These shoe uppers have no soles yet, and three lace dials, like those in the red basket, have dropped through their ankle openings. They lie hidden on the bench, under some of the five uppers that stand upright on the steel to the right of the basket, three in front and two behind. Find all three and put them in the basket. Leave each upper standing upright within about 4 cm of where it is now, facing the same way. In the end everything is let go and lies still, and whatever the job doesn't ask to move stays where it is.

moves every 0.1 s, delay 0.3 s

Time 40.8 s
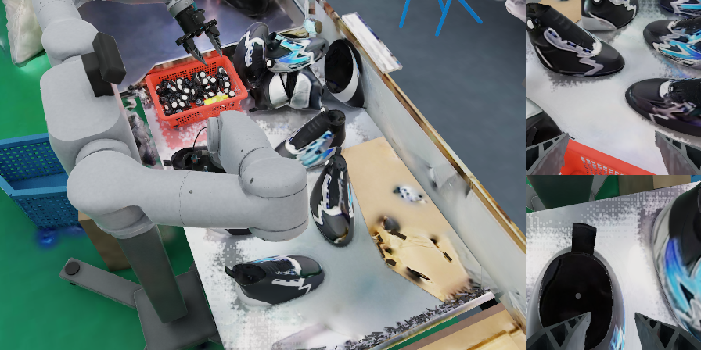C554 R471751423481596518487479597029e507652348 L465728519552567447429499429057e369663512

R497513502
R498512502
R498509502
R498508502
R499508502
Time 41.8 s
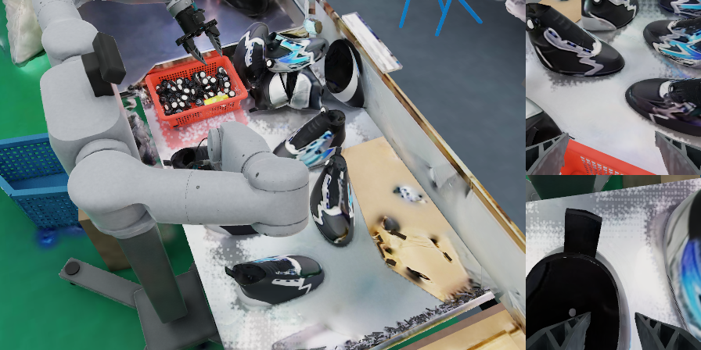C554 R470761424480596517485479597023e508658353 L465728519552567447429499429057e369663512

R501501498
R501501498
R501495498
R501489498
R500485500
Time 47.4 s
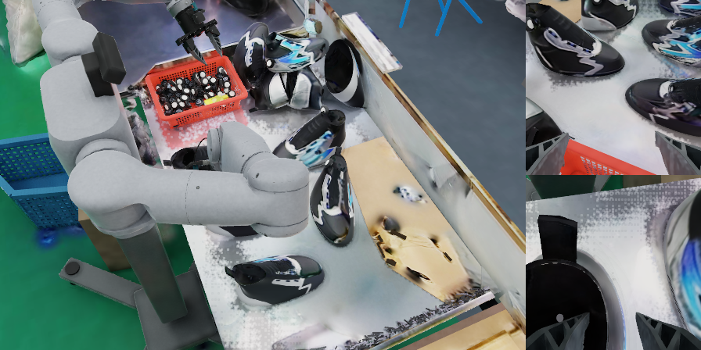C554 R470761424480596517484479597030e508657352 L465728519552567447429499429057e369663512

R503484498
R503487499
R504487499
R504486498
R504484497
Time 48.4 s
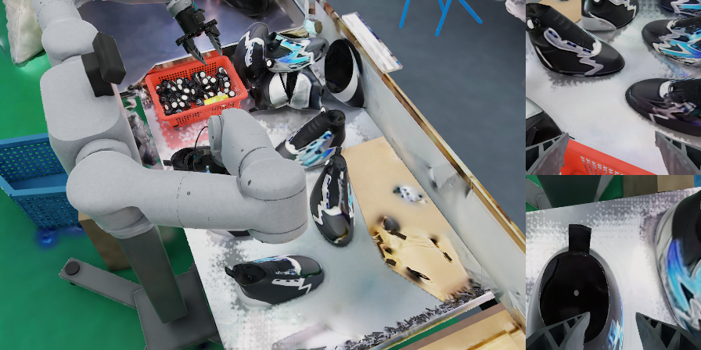C554 R472748422480596517484479597030e507651346 L465728519552567447429499429057e369663512

R499500503499499500500e501501505
R497503513498495499500e504506520
R491507528498489498500e505513540
R480508543498485498500e504520557
R466507554498483499500e499527569
R452503560500482500500e491531573
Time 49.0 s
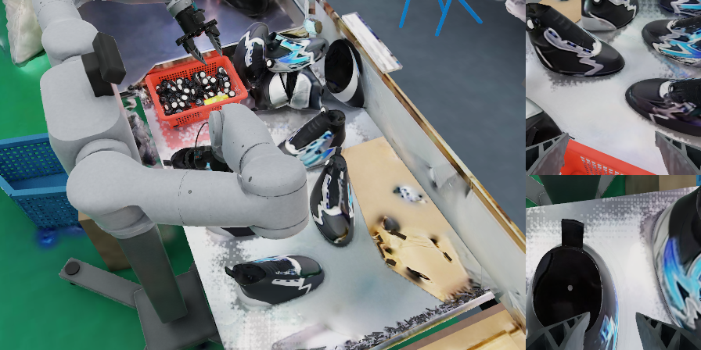C554 R472748427481597514478482596030e507653354 L465728519552567447429499429057e369663512

R441499559502483502500e484533569
R437495553502485504500e479531560
R444493541502488505500e479525547
R462494525502493503500e484516529
R483497510501497501500e493507513
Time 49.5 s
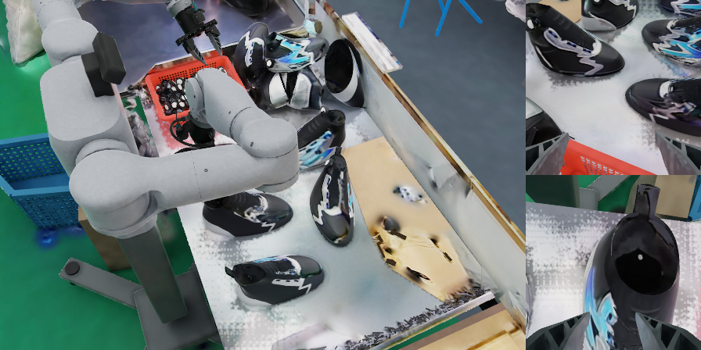C554 R455749451479597509455482587030e505664380 L465728519552567447429499429057e369663512

R495500503
hold
hold
hold
R498506500
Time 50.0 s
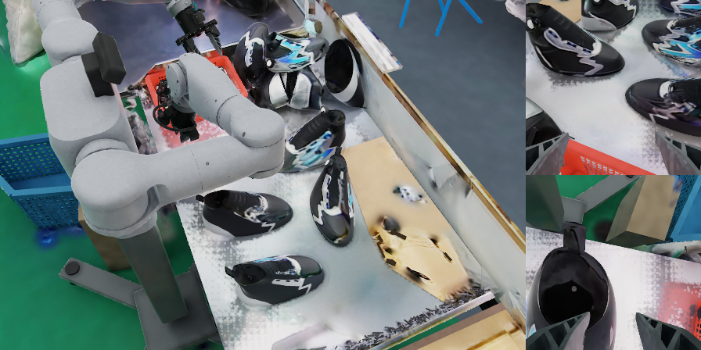C554 R443747460475596508448479583030e500670391 L465728519552567447429499429057e369663512

R497512500499499500500
R496515499
R496515499500498501500
R496515498
R497516498
R498511499
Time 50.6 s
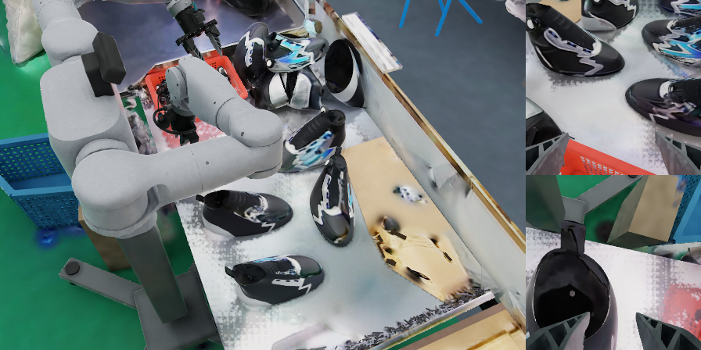C554 R442751460475596507447480582030e499672392 L465728519552567447429499429057e369663512

R497510500
R496511501
R495513500
R496512501
R497509501
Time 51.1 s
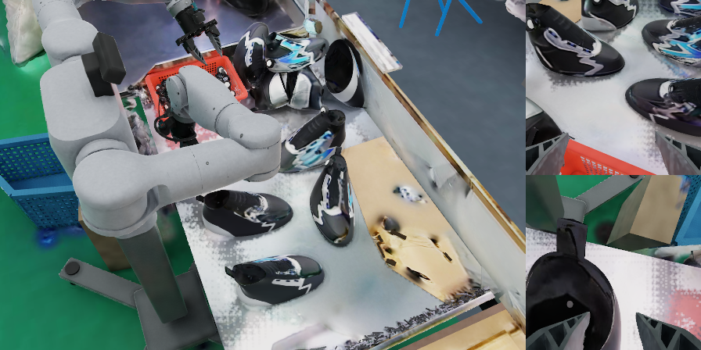C554 R440757460474596507446479582030e498675393 L465728519552567447429499429057e369663512

R497508501
R497508501
R498507500
R499504500500499500471
R500501500500499500471
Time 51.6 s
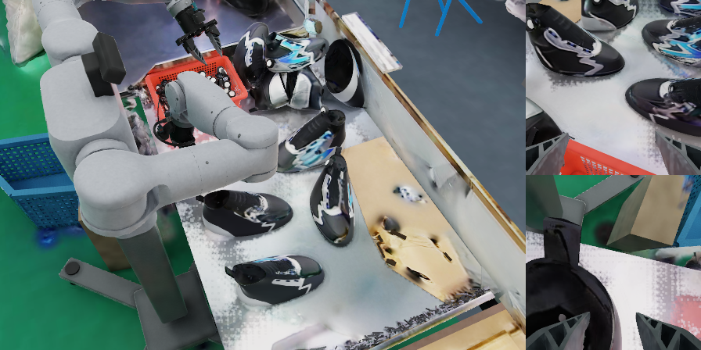C554 R439762460474596507446479582030e497677394 L465728519552567447429499429057e369663512

R499500501500500500484
R500500500500500500495
R500500500500500500495
R500500500500500500495
R500494500
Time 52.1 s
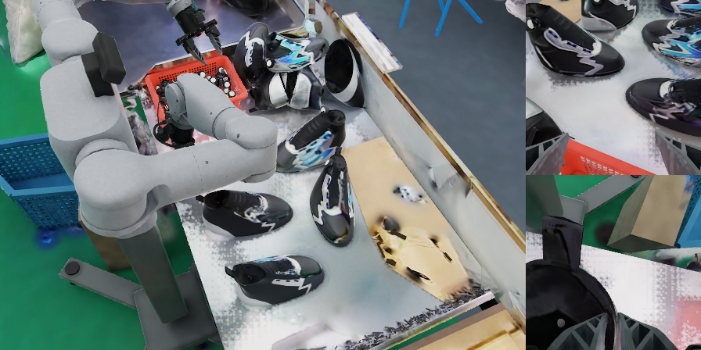C554 R439763460474596507445479581007e496678394 L465728519552567447429499429057e369663512

R500488500
R500484501
R502484501
R502486501
R502492500
R501497500
hold
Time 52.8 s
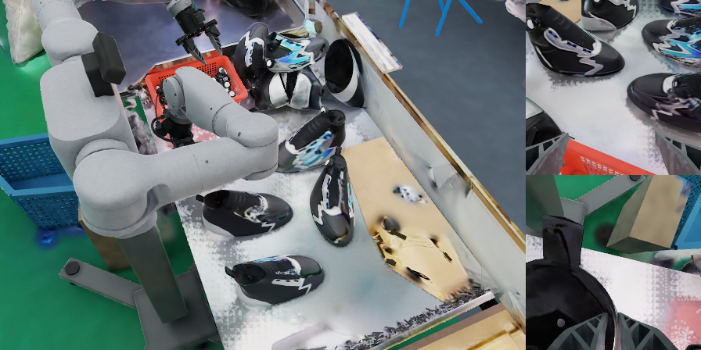C554 R438757460474596507445479581007e497675394 L465728519552567447429499429057e369663512

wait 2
R507490496e505492494
R522464485499502501495e516475479
R537434472e524454459
R542417465e524442446
R534420464503500497495e516445445
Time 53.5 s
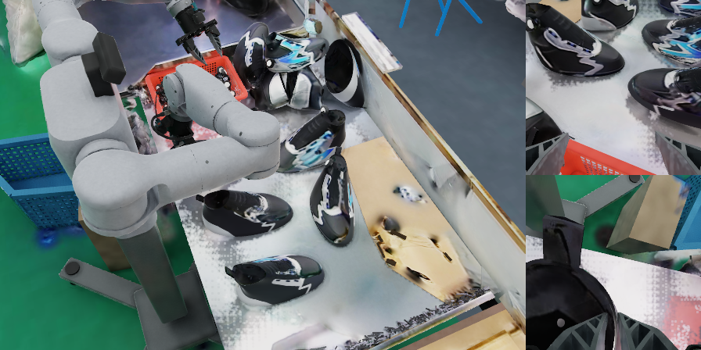C554 R440751457472596505446480582007e499670389 L465728519552567447429499429057e369663512

R522445474503499496495e507462460
R511476488502500498495e502483480
R504494497
hold
hold
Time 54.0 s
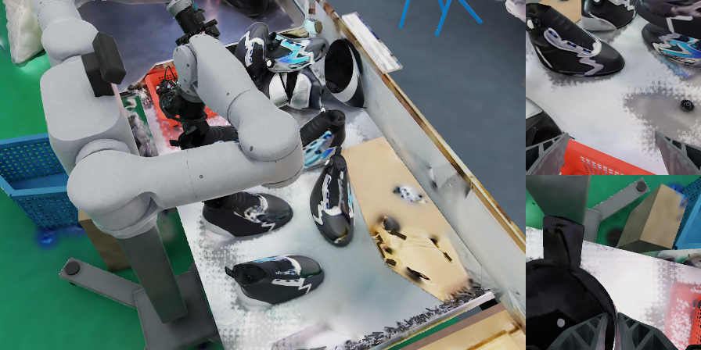C554 R452722443474596507445480581007e506652372 L465728519552567447429499429057e369663512

hold
L502512489502503502500e504501502
L505541462506510508500e514503506
L502572426510520514500e527505511
L493584400513528514500e536507513
L481575392512531509500e538508511
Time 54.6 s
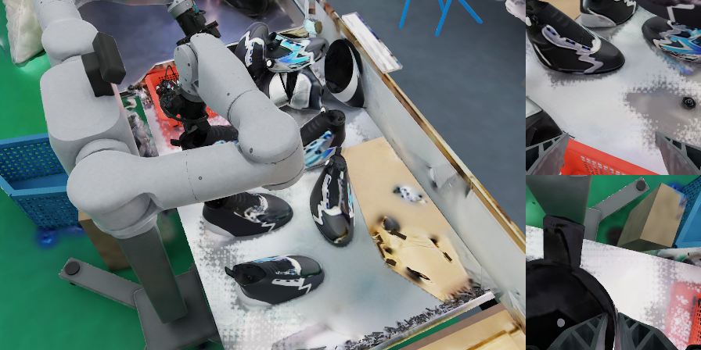C554 R453721443474596507446479581007e506651371 L466735515547572449426500432057e373664513

L475553404509529504500e533507508
L481528436505520501500e522505505
L491509471501508500500e509502502
L497502492
hold
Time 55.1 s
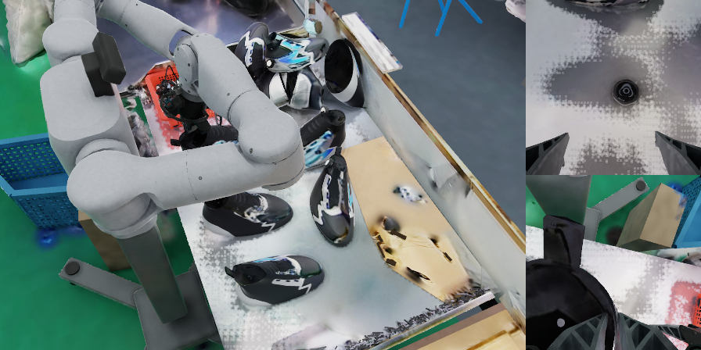C554 R453721443474596507446479581007e506651371 L460765475516586452405500468057e386666518

hold
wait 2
L501508495
L502516491
L500522489
L500523488
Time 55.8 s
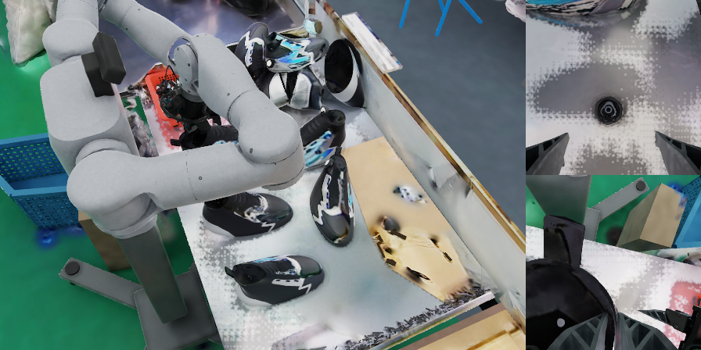C554 R453721443474596507446479581007e506651371 L459767470515587452404501472057e389668518

L500522489
L500520490
L500517491
L500515491
L500513493
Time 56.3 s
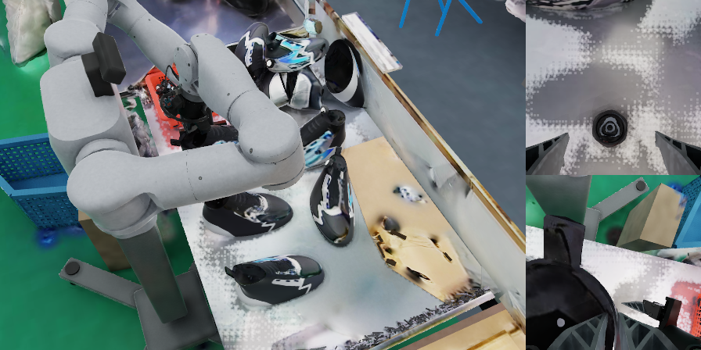C554 R453721443474596507446479581006e506651371 L460778464515587452404500472057e397671518

L500511495
L499507498500500500460
L499503499500500500460
L499501500500500500460
L499501500500500500472
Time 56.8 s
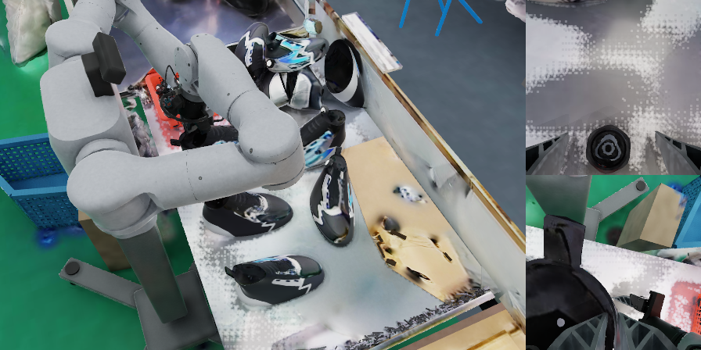C554 R453721443474596507446479581006e506651371 L461783461514587452404500472045e401673518

L499501501500500500473
L499501501500500501473
L498492504
L497482507
L499472511
L499466513
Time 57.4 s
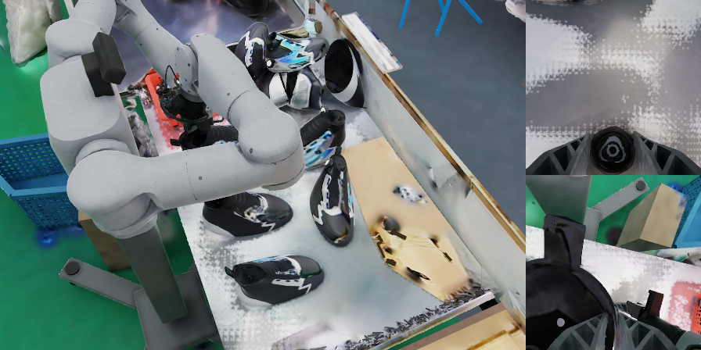C554 R453721443474596507446479581006e506651371 L461783461514587452404500472028e401673518

L500466513
L500468512
L501481508
L502493504
hold
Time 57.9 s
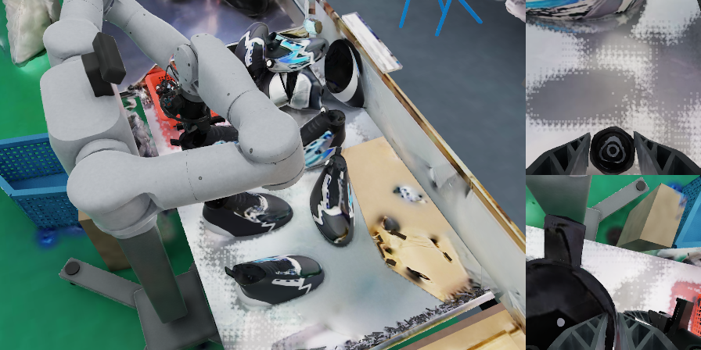C554 R453721443474596507446479581006e506651371 L458769466513587452404498472028e391668518

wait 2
L499490511
L497482521500499499490
L498475535501496498490
L496473542501495499490
L497478543501496499490
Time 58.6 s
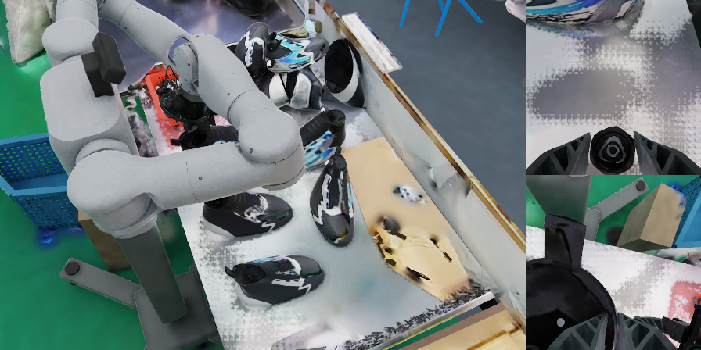C554 R453721443474596507446479581006e506651371 L458763470513586451404499472028e386666518

L497484539500496499490
L497488537500496499490
L499492525
L498496525501498500490
L495497531500498500490
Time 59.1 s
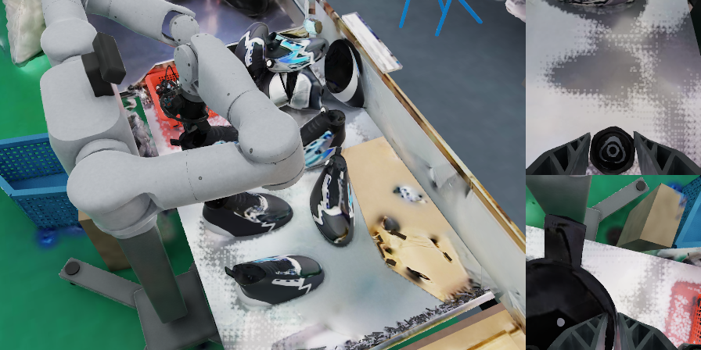C554 R453721443474596507446479581006e506651371 L455753488516586452405500467028e375665515

L495498539500496500490
L498499524500497500490
L498506522501498500490
L496513527500498500490
L494516528500497501490
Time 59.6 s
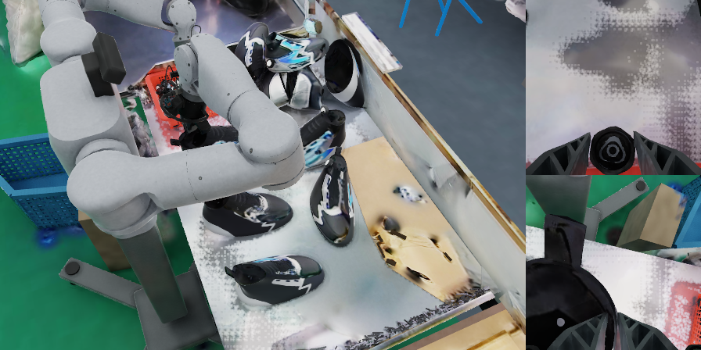C554 R453721443474596507446479581006e506651371 L453751502518586453407500464028e374664514

L495523523500497501490
L497530519500497500490
L495524512
L495524507
L498528507
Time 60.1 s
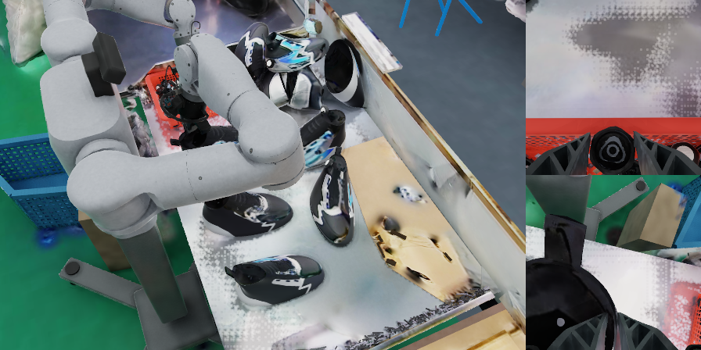C554 R453721443474596507446479581006e506651371 L453758514521586454408502460028e377665515

L496531506
L496528504
L497523502
L497520502
L498512501500500501514
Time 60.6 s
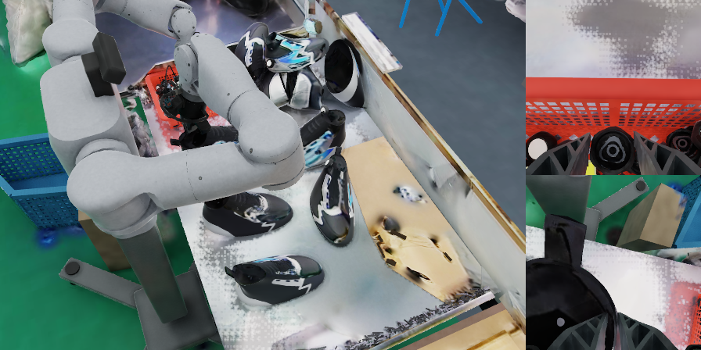C554 R453721443474596507446479581006e506651371 L452771518522586455409502459028e385667517

L498505500500500501514
L499501500500500500512
hold
hold
hold
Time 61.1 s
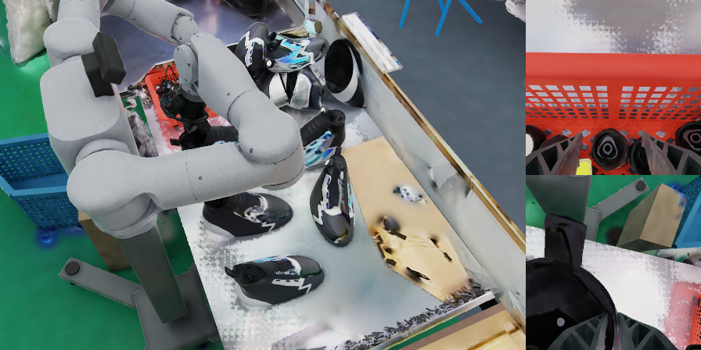C554 R453721443474596507446479581006e506651371 L452776519521587455409501459040e389668518

hold
L498491500
L498481500
L503467501498495498500
L505459501496491496500
L507454500495487494517
L510451499494485493517
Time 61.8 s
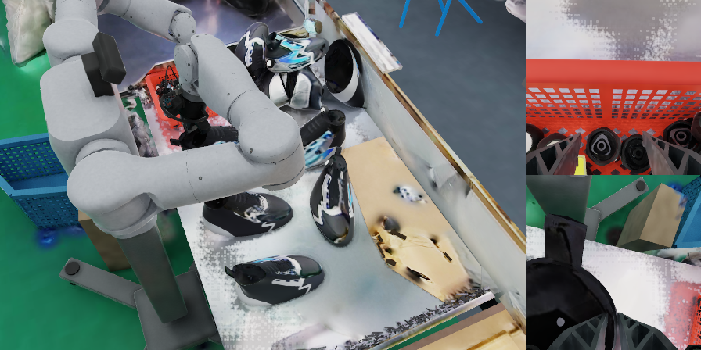C554 R453721443474596507446479581006e506651371 L451772518521586454409500458041e385667517

L516451498494485493510
L520452497494485493500
L525455495494485493500
L527458494494485493500
L528462494494486493500
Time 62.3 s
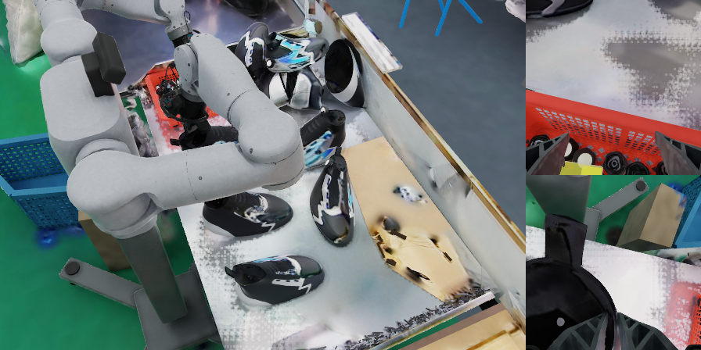C554 R453721443474596507446479581006e506651371 L456747517542578453424502435057e370665512

L526465494495488494500
L522470495496490495500
L519473495497491496500
L510485498498495498500
L504493499
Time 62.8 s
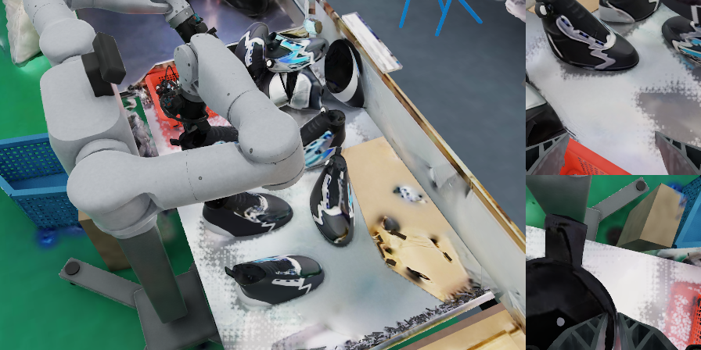C554 R453721443474596507446479581006e506651371 L469730515560569458442501418057e364665509

L501498500
hold
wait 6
R497511506e499506508
R491538521499501501495e496523527
R478569535e490543548
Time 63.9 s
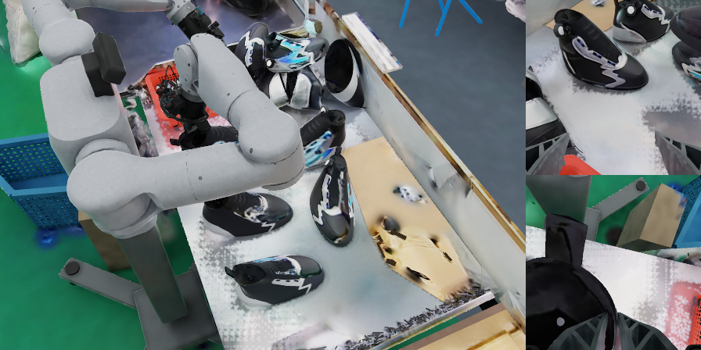C554 R453721443474596507446479581006e506652372 L472726514563567460446500416057e363665509

R464586538e480555557
R455581531499498501495e474553552
R463555519500497500495e478537536
R479524507e488517517
R493505502
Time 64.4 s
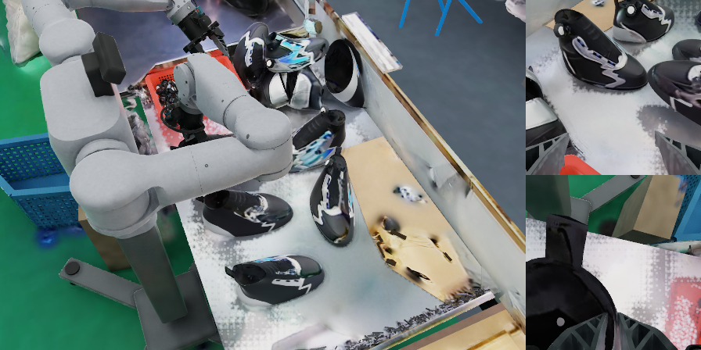C554 R444751458475596508447479582006e502666387 L472726514563567460446500416057e363665509

hold
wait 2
R498506501
R498512501
R498515500
R499512500
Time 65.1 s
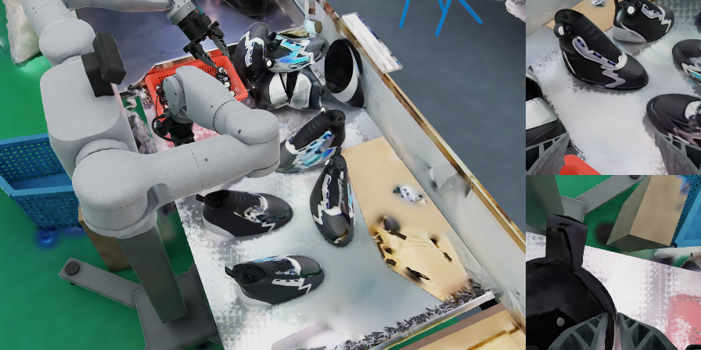C554 R439757460474596508445479581006e497673394 L472726514563567460446500416057e363665509

R499510500
R499505500499500500525
R499502500499500500525
R498500500500500500518
hold
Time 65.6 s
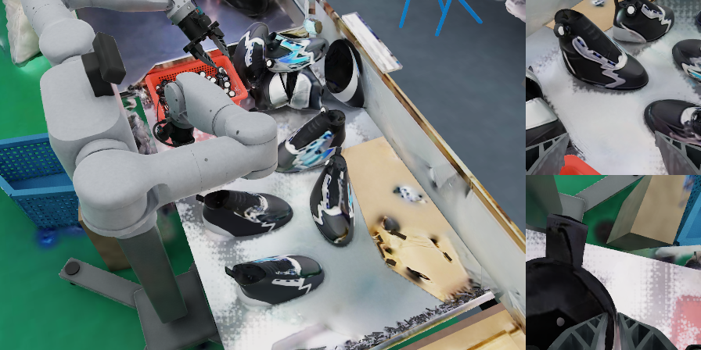C554 R439763460475596508446479581009e497676395 L472726514563567460446500416057e363665509

hold
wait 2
R501494499
R502489499
R505485499
R506485499
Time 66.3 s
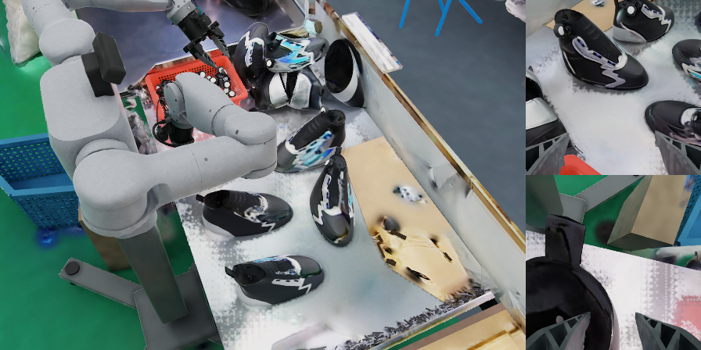C554 R438762460474596507445479581030e496675395 L472726514563567460446500416057e363665509

R506485499
R505488499
R505487499
R505486499
R505487500
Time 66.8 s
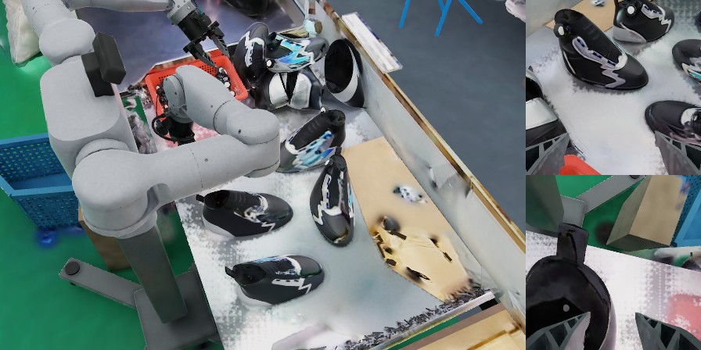C554 R440756460474596507445479581030e498673394 L472726514563567460446500416057e363665509

R506487499
R506486498
R506487499
R504493499
R502497499
